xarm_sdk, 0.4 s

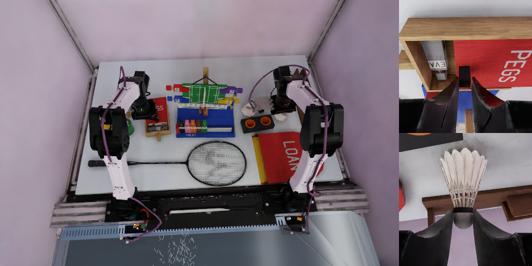R 394 -365 77, 18 -20 -96, 98 5 18, 24. L 392 226 57, 4 0 -100, 99 10 4, 14. Camera -184 38 978, 47 -1 -88, -4 -100 -2
right.set_servo_cartesian([394.2, -365.0, 76.7, 169.5, 11.7, 90.8])
right.set_gripper_position(235)
left.set_servo_cartesian([391.6, 225.5, 57.1, 177.8, 0.2, 95.8])
left.set_gripper_position(138)

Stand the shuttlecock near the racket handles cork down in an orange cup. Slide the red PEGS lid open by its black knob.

right.set_servo_cartesian([398.1, -358.7, 88.5, 157.6, -8.5, 78.1])
right.set_gripper_position(128)
left.set_servo_cartesian([455.4, 247.9, 22.9, 178.2, -4.1, 97.7])
left.set_gripper_position(0)
